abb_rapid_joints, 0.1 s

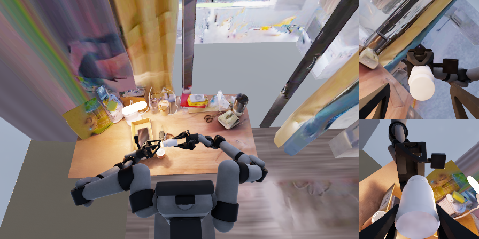R joints -20 42 -47 -95 -1 -53 -36, 355 40 229, -11 99 -6, 71 13 69, 41. L joints -4 78 -46 -114 92 -14 -67, 350 130 227, 34 -89 30, -71 -4 71, 71. Camera -153 10 1344, 51 0 -86, -3 -100 -2
T_ROB_R: MoveAbsJ [-20.2,42.2,-47.2,-94.8,-1.1,-53.4,-35.7], vmax, fine, tool0;
T_ROB_R: g_MoveTo 41.3;
T_ROB_L: MoveAbsJ [-4.1,78.2,-45.6,-113.9,92.2,-14.2,-67.5], vmax, fine, tool0;
T_ROB_L: g_MoveTo 70.7;

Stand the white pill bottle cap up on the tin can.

T_ROB_R: MoveAbsJ [-20.3,42.3,-47.0,-95.0,-1.2,-53.5,-35.7], vmax, fine, tool0;
T_ROB_R: g_MoveTo 24.1;
T_ROB_L: MoveAbsJ [-4.1,77.3,-46.1,-114.5,91.4,-14.5,-66.0], vmax, fine, tool0;
T_ROB_L: g_MoveTo 72.1;
